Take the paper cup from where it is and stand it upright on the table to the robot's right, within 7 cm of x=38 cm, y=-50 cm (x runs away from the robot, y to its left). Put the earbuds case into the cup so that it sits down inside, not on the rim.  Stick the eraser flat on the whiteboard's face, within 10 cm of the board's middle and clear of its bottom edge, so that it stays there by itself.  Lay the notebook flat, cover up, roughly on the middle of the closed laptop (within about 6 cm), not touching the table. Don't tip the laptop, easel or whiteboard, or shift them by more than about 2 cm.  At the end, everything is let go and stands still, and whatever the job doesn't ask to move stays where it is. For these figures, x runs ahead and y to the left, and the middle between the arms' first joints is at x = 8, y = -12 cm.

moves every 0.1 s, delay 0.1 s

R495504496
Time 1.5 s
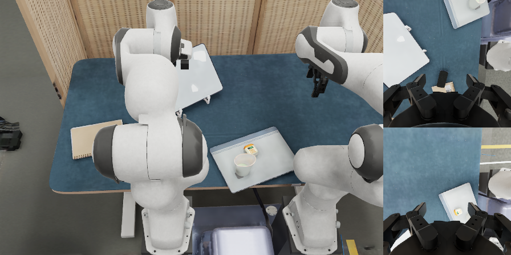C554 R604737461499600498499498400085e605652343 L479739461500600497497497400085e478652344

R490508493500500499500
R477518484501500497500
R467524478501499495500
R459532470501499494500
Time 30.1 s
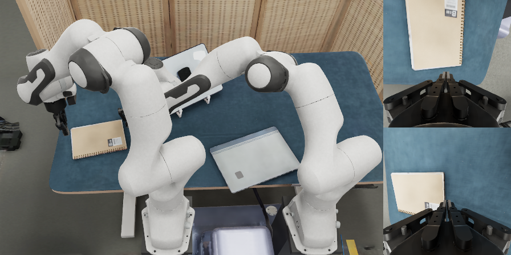C554 R437802469464593491590538520003e560695439 L377797456511594468521466408001e448663421

R498505500 L500520501
R499502500 L500513501
L498504500
L498501501
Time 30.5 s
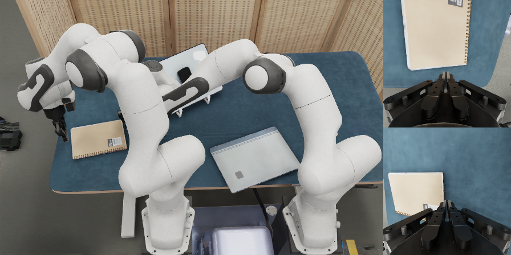C554 R436804469463593491590538520003e558697439 L376804455512594467521465409001e445668425

hold
hold
hold
hold
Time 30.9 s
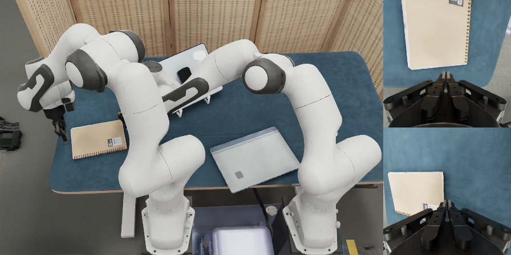C554 R436804469464593491590537521003e558697439 L376804455512594467521465409001e445668425

hold
R499505498 L498507500
R497510495 L497514500
R497513496 L498516501
R498512499 L499512501
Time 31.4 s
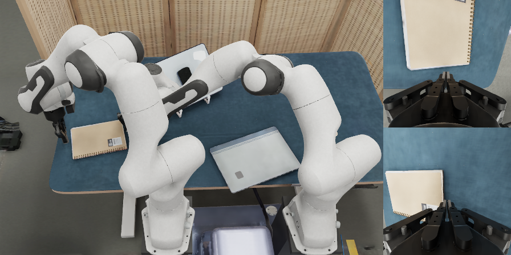C554 R436807467464593491590537521003e557698439 L375808455512594467521465409001e444670426

R499507502 L501506502
R497505500 L502504501
R495503499 L504503501
R495502499 L504502501
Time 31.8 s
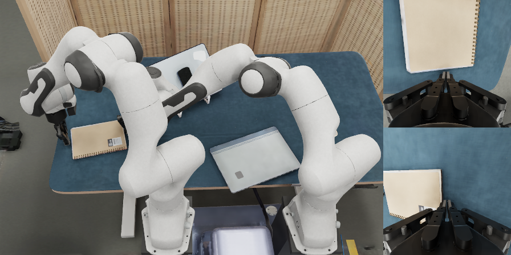C554 R435810467464593491590537521003e556701439 L376811455512594467521465409001e443672428

R496501500 L504500501
R497500499 L504499501
R496501499 L505499501
R495501499 L506499501
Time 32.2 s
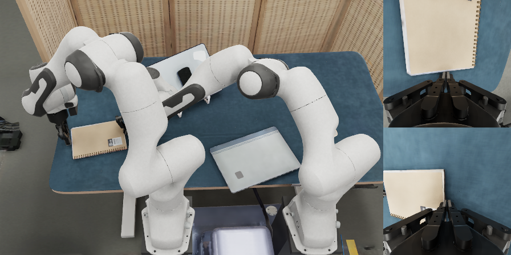C554 R434810467464593492590537521003e555702439 L377811456512594467521465409001e443672428

R494501498 L508499501
R492501498 L510499501
R493501498 L510499501
R493501498 L510499501
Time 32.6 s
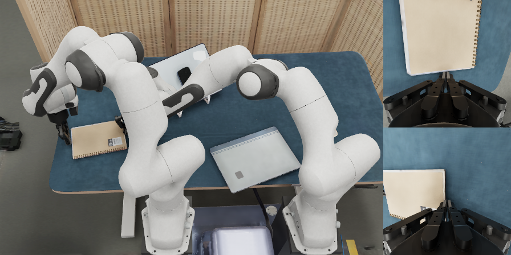C554 R433810467465593492591536521003e554702438 L377811456510594467521466408001e443671428

R493501498 L510499501
R493501498 L510499501
R493501498 L510499501
R493501498 L510499501
R493501498 L510499501
R493501498 L510499501
R493495498 L510493501
R493490498 L510488501
R493480497 L510480500
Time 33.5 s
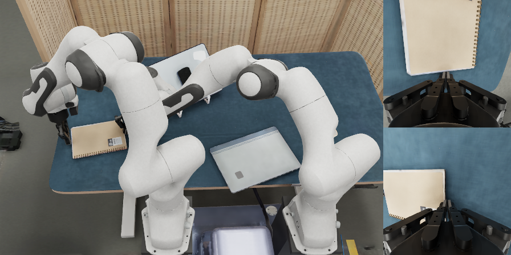C554 R433810467465593492591536521003e554701438 L376810456510594468521466408001e444671427

R493472496 L510476499
R494476495 L510482500
R494486495 L511489500
R494495495 L511498500
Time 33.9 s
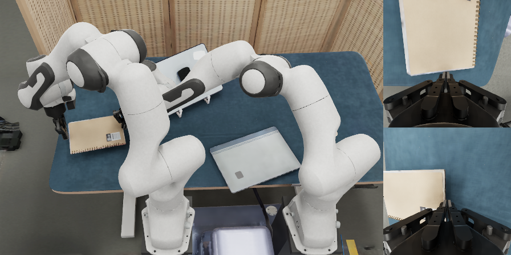C554 R433802468465594492591535521003e556697437 L376802456510594468521466408001e446667424

R494496495 L510499500
R493495496 L509498501
R493496496 L510499501
R493496496 L510499501
R493496496 L510499501
R493496496 L510499500
R493496496 L510499500
R500495494 L516499498
R507495491499499502497 L523498495
R524493486 L541497488500498499499
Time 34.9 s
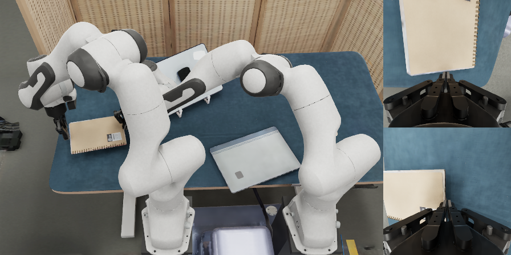C554 R435802467466594492591535521002e557695437 L378802455511594467521466409001e447665423

R537492482499498502498 L554497483
R548492480499498503500 L565497481500498499499
R549492481499498503500 L566497483500497499499
R549493484499498503500 L566497486
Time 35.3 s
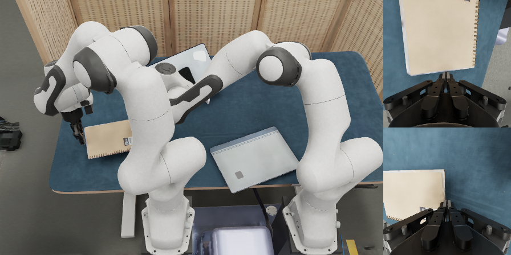C554 R454801462466594491591535524001e568683438 L397801448512594468524466409001e455657415

R549493486499498503499 L567498488500498499499
R551493490499498503499 L568498491500498500499
R550493492500498503499 L568499494500498500499
R550493495500497502499 L567499497500498500499
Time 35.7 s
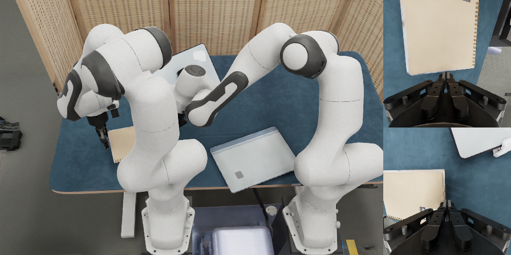C554 R478801458466593490590536526001e584673436 L422800444513594468526466410001e463650405

R549494497499498502499 L567499499500497499499
R550494500499498502499 L567499502
R550495501500498503499 L567500502500498499499
R550495500500498502499 L567500502500497500499
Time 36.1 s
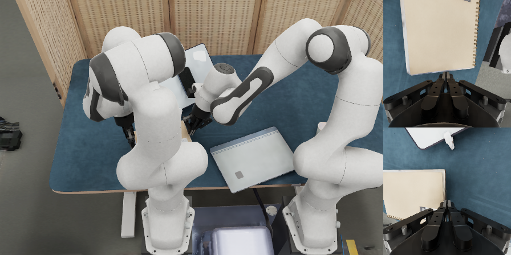C554 R503800459466593489589536529001e600666433 L447799443514594468529465411001e470647398

R549495500499498502499 L566500502
R549494501499497502499e545496488 L566499503501498499499
R549495501499497502499 L566499503
R549496500500497502499 L566499503501498500499
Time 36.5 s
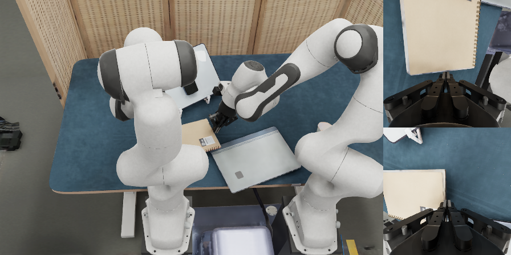C554 R528800461466593488588536531001e618663428 L473800443515594468532465412001e476646394

R548496499500497502499 L565498503500497500499
R548496499 L565498503
R548496499499498502499 L565498504501498499499
R548496494499497502499 L565499499501497500499
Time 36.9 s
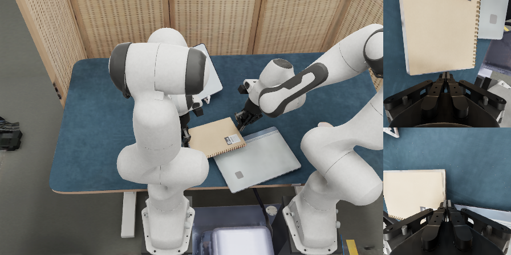C554 R552800463467593487587536534001e635662417 L498800443515594469534465413001e482646393

R548496489499497502499 L564499494501497500499
R545496479499497502499 L561498484500497499499
R543497472499497502499 L559498478
R535496469499497502499 L551498475501498499499
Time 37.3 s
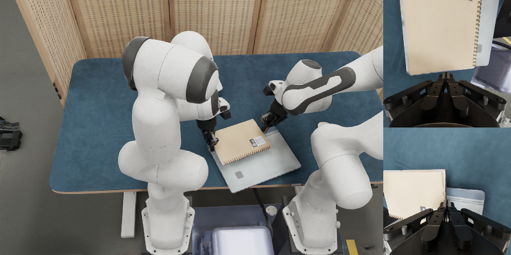C554 R576799459467593485586536536001e647661402 L522800438516594469537465414001e488646393

R529496471 L545497477
R516503478 L532504484
R508511483 L524510491501498499499
R498514491e505506511 L513514499
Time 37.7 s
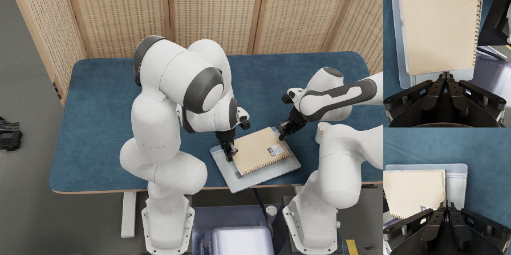C554 R590800450466593485585537538001e652661388 L536801427517594469538465415001e492646391

R494514495e503506516 L509512504
R492509496 L507506506
R491506496 L506503504
R492502495 L507499504
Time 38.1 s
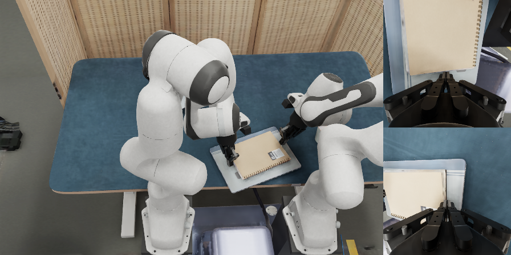C554 R591805449466593485585537538001e653662392 L537806427517594469539465415001e495648397

R493501495 L507498504
R493499495 L507498504
R493499495 L507498504
R493499495 L507498504
R493499495 L507498504
R493499495 L507498504
R493499495 L507498504
R497499497 L503497502
R502499500 L498497500
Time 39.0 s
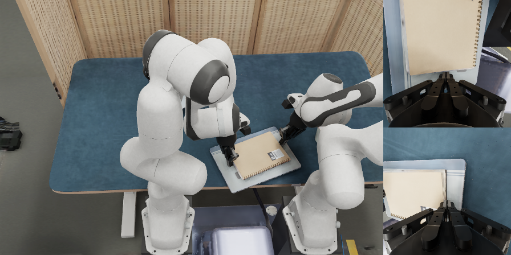C554 R591805449466593485585537538001e653663392 L537806427517594469539465415001e495648397

R506494501 L494492498
R509489503 L489489495
R507473502500499500540 L491474495500500501540
R502461500500499500540 L495462498500500501540
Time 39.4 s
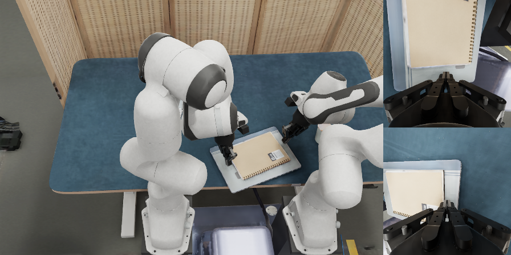C554 R593802451466593485585537538002e655663387 L535803426518594470539465415003e492647391

R500460498500499500540e510507451 L498459499500500501540
R501467497499500501540e513513459 L496466497500500500540
R500478498499500501540 L495481497500500501540
R501485499500499499540 L496487498500500501540
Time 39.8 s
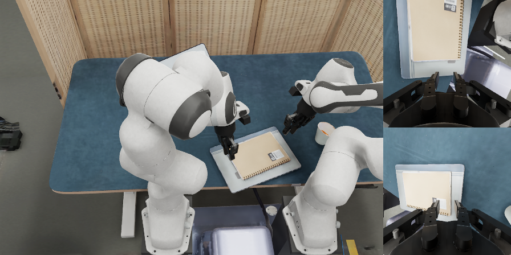C554 R594788451465593485584538538035e658665371 L535788426518594471539466415036e484645373

R500494498500499499540 L497496499499500501540
R499498498499500500536 L498499500499500500536
R500500498499500501527 L499500500500500500527
R499499499500500501518 L499500499500500500518
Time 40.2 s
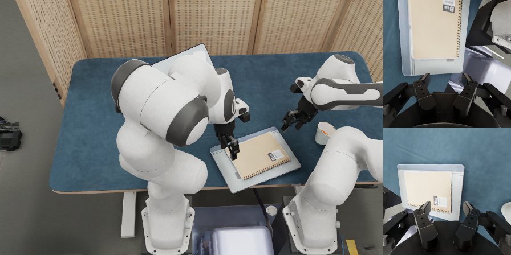C554 R594785451466593485585537539072e658666368 L534786426518594470539466415072e482645369

R499499499500500501509 L499500499500500500509
hold
hold
hold
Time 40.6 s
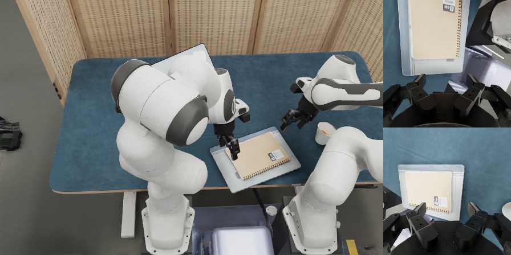C554 R594785451466593485584537538085e659666368 L534786425518594470539466415085e482645369

hold
hold
hold
hold
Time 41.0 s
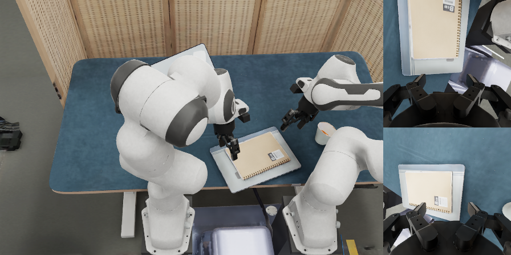C554 R594785451466593485584538538085e659666368 L534786425518594470539466415085e482645369

hold
hold
hold
hold
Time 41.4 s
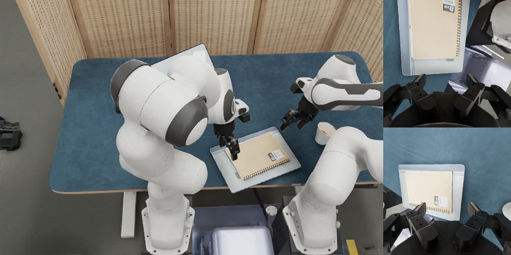C554 R594785451466593485584538538085e659666368 L534786425518594470539466415085e482645369

hold
hold
hold
hold
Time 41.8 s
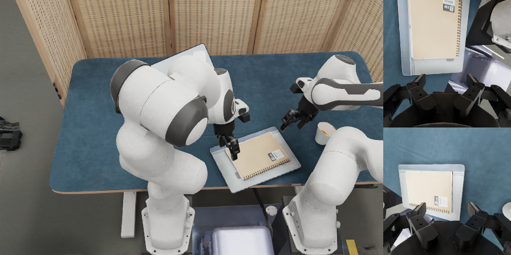C554 R594785451466593485584538538085e659666368 L534786425518594470539466415085e482645369

hold
hold
hold
hold
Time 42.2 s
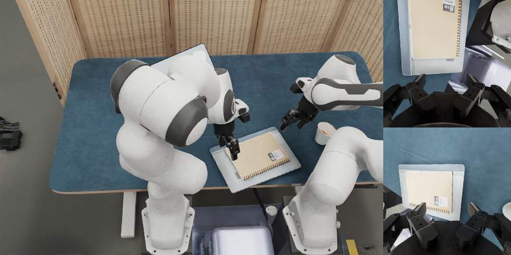C554 R594785451466593485584538538085e659666368 L534786425518594470539466415085e482645369

done
